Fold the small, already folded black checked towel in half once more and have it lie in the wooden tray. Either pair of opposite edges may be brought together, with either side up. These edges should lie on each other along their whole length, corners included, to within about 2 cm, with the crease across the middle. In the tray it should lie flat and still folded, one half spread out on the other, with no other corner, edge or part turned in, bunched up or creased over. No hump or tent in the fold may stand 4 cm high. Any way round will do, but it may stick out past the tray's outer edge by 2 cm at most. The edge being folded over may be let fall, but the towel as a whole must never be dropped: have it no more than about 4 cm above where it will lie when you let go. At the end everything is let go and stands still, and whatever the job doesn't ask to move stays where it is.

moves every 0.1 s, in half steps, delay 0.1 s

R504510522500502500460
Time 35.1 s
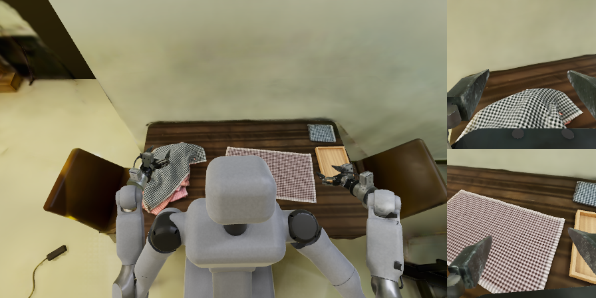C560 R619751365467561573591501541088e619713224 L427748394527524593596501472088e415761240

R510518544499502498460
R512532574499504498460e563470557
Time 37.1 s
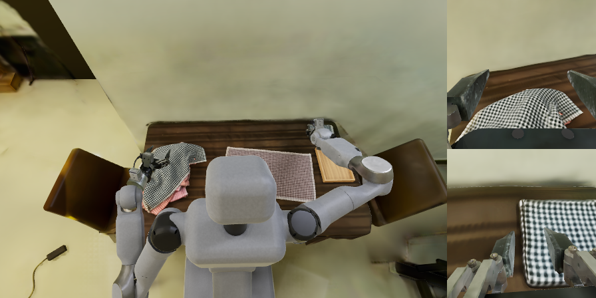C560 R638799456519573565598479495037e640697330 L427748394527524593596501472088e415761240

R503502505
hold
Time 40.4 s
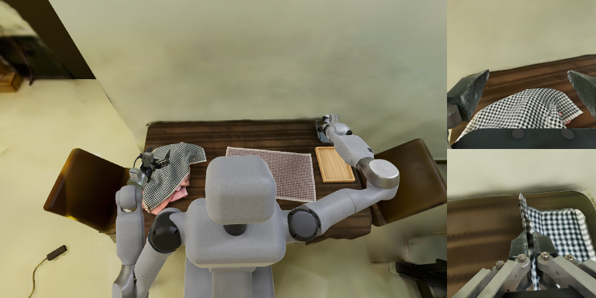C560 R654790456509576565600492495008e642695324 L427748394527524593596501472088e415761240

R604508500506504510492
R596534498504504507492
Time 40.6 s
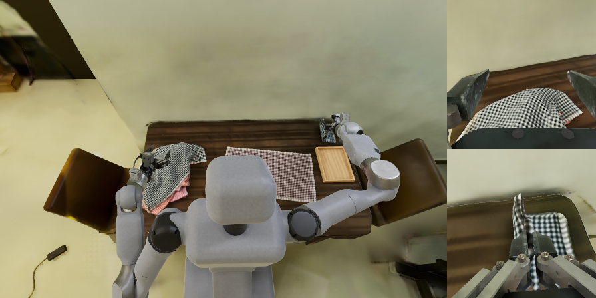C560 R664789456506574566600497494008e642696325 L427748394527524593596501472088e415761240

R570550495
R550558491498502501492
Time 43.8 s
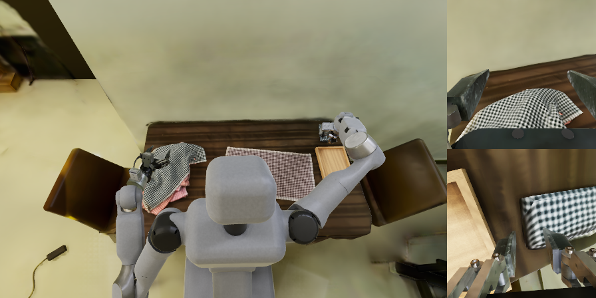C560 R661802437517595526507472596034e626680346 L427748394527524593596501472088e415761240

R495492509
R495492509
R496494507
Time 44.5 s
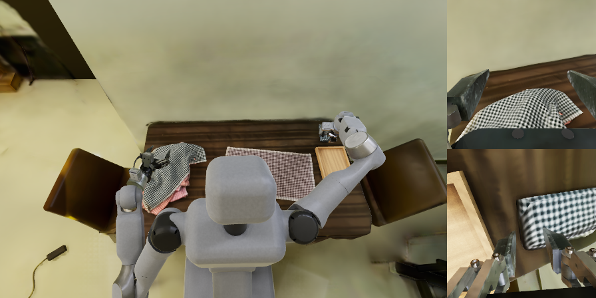C560 R661801438517595527507471596034e626679346 L427748394527524593596501472088e415761240

hold
R495508503
R490518506500504500500
R491528504500506500500
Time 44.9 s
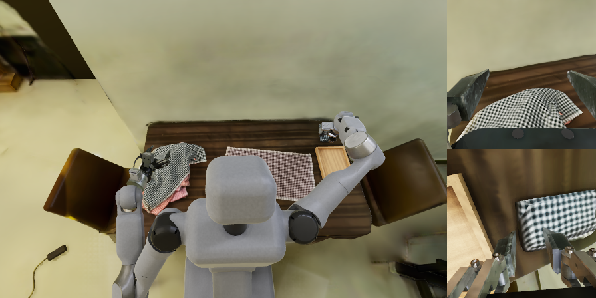C560 R660802439517595527507471595034e626680347 L427748394527524593596501472088e415761240

R493534502500506500500
R499526498
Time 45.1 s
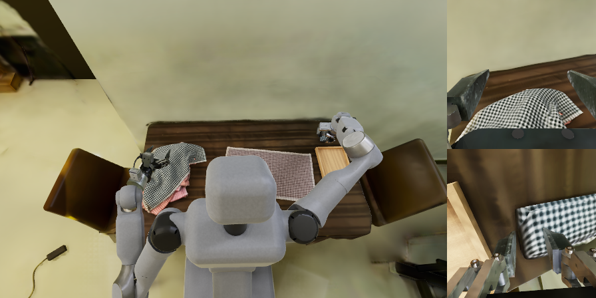C560 R659805440517595527509471595034e625682348 L427748394527524593596501472088e415761240

R501516498
R504508499500504500466
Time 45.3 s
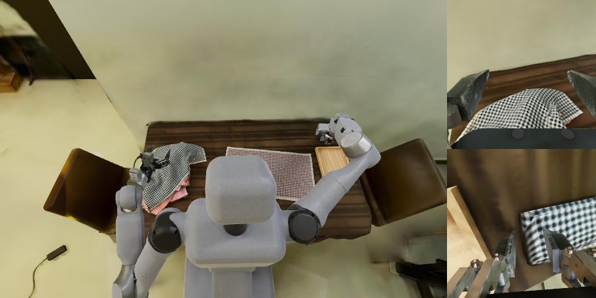C560 R659806440518595527510471595034e625683348 L427748394527524593596501472088e415761240

R502506499500502500466
R502506494498502499477
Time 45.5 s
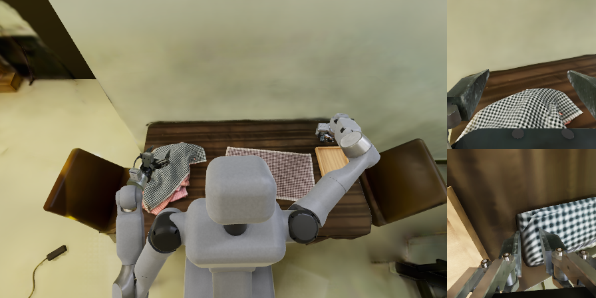C560 R659806441518594528510470595012e624683349 L427748394527524593596501472088e415761240

R500508492498500499489
R500508492498500501489
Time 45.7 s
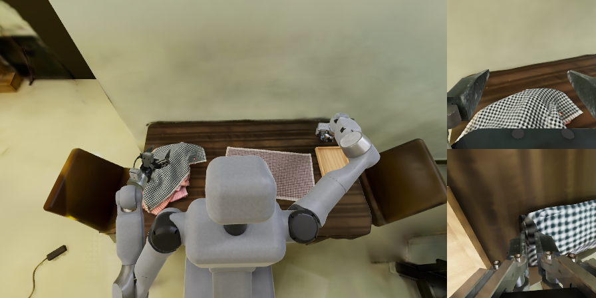C560 R659806441518594528510470595012e624683349 L427748394527524593596501472088e415761240

R499508489498500501489
R500508492
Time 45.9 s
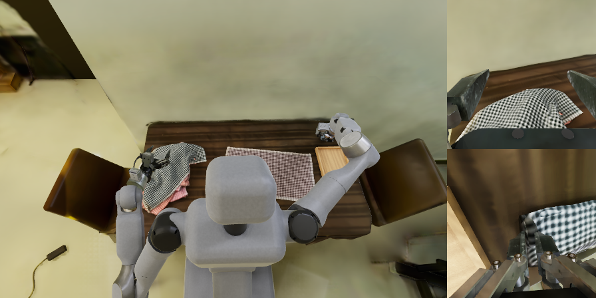C560 R659806441518594528510470595012e624683349 L427748394527524593596501472088e415761240

R500506492
R500506492
R500506492
R500506492
R500506492
R500506492
R500506492
R500488492
R500470492
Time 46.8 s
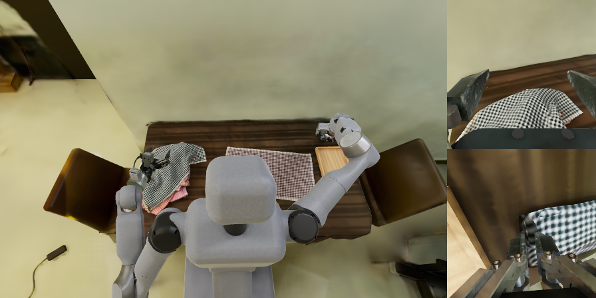C560 R659806440518595527510471595012e625682348 L427748394527524593596501472088e415761240

R504442487
R506420485501498498490
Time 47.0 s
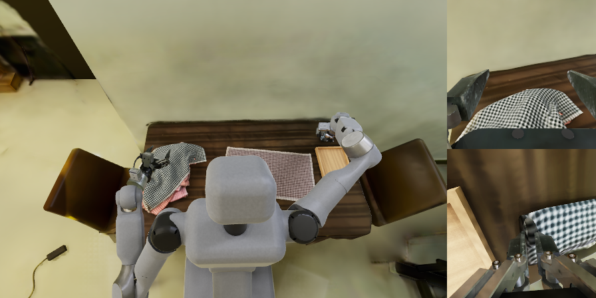C560 R658801438517595526510472595012e626679346 L427748394527524593596501472088e415761240

R511410461502494501490
R511410439502494501490
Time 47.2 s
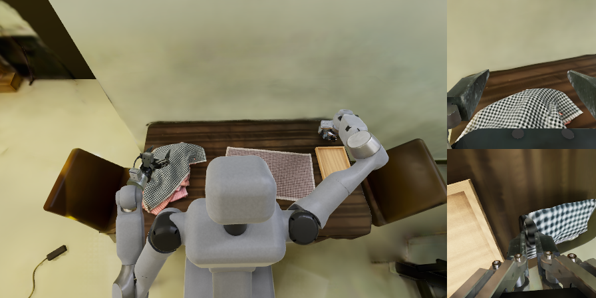C560 R659793435518595526507472596012e628673340 L427748394527524593596501472088e415761240

R515426417502496501490
R511438410503494503490e559474371
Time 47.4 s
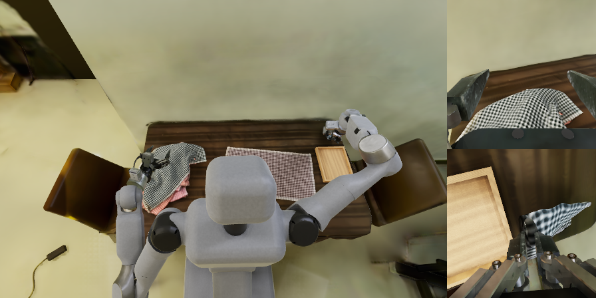C560 R661785427518595527505472596012e633668330 L427748394527524593596501472088e415761240

R512454399503494503490e560498359
R507464400503494503490
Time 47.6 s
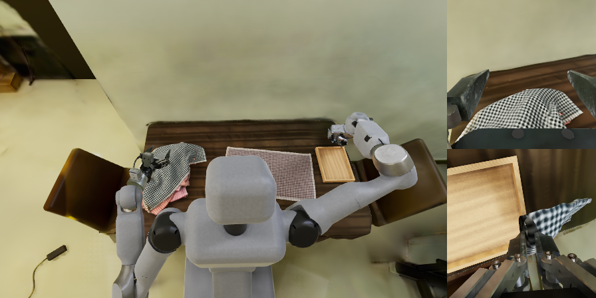C560 R664781415517595527502472596012e639666317 L427748394527524593596501472088e415761240

R506480398503494505490
R508490398503494503490
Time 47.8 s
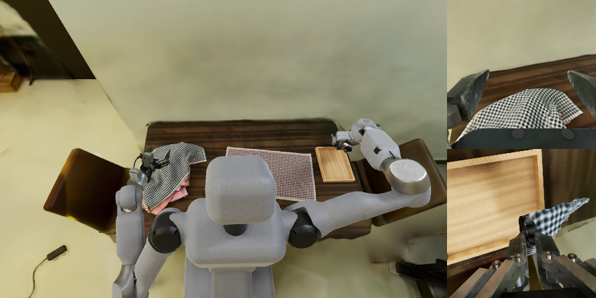C560 R665779405516595527500472596012e642666304 L427748394527524593596501472088e415761240

R509514401503494503490
R512532406502494501490
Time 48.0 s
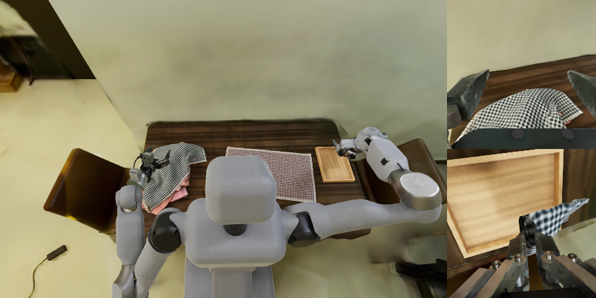C560 R665780395514595529497471596012e643664296 L427748394527524593596501472088e415761240

R515548432
R509558461498498499490
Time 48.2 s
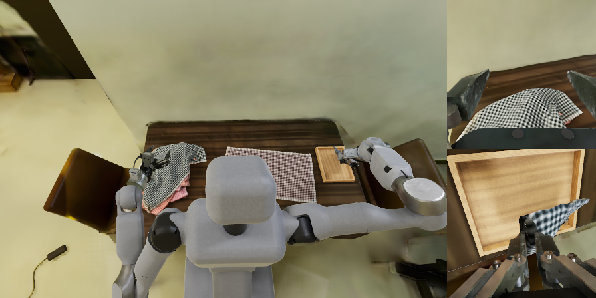C560 R667785387514595529496471596012e642663292 L427748394527524593596501472088e415761240

R496558484
R487560488
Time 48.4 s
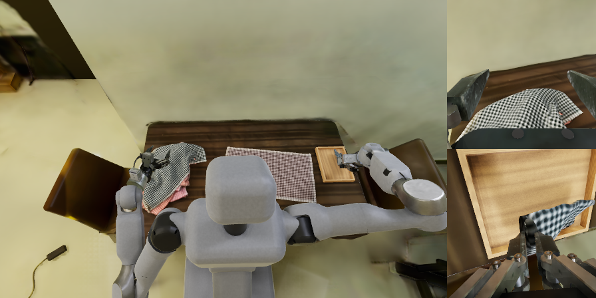C560 R666790385514595529495471596012e643664293 L427748394527524593596501472088e415761240

R483554493
R481550495
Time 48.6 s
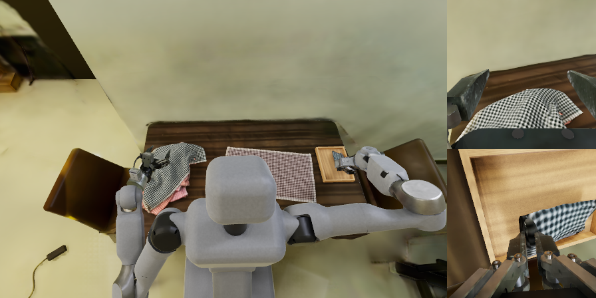C560 R665796384514595529495471596012e644667293 L427748394527524593596501472088e415761240

R484540498
R485532500
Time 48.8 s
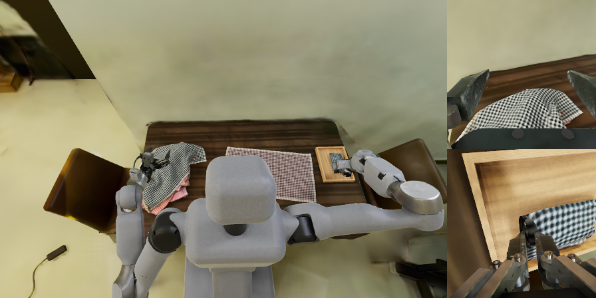C560 R663801384514595529496472596012e645670294 L427748394527524593596501472088e415761240

R489522501
R489514501
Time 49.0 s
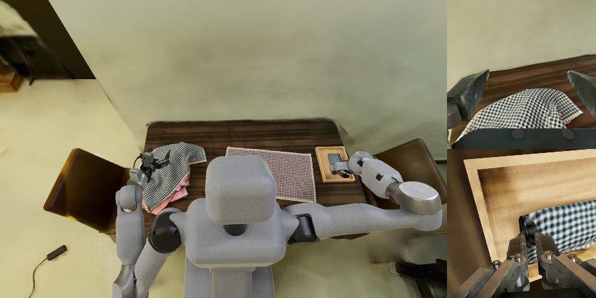C560 R662803383514595529496472596012e646671294 L427748394527524593596501472088e415761240

R495506503
R498504501
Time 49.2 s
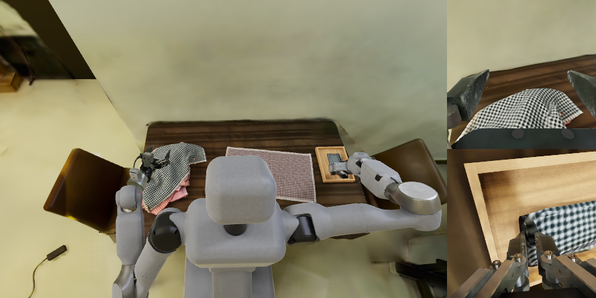C560 R662803384514595529496471596012e646672294 L427748394527524593596501472088e415761240

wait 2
R498502501500500500515
R498502501500500500515
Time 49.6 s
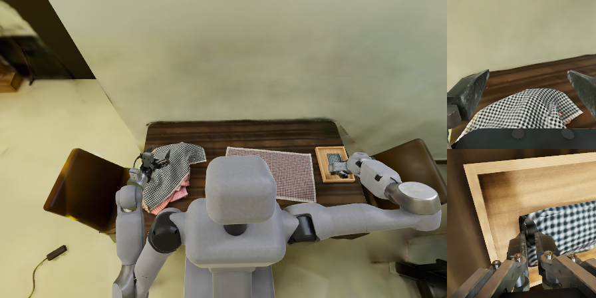C560 R662803384514595529495471596013e646672294 L427748394527524593596501472088e415761240

R498502499500500500512
hold
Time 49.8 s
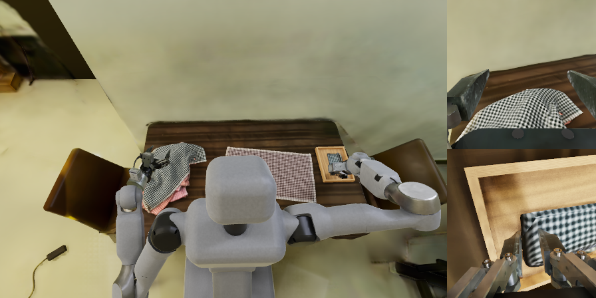C560 R661804384514595529496471596025e646672294 L427748394527524593596501472088e415761240

hold
hold
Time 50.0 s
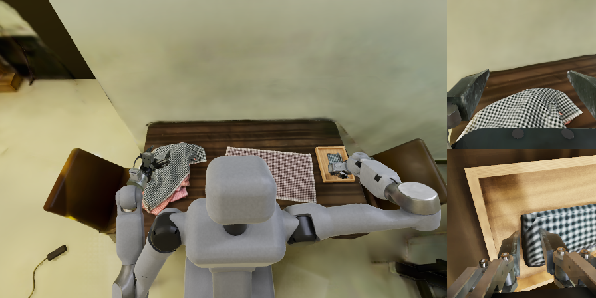C560 R661804384514595529496471596025e646672294 L427748394527524593596501472088e415761240

hold
R499482496500500500505
R496464491500500500505
R494436484502498501518
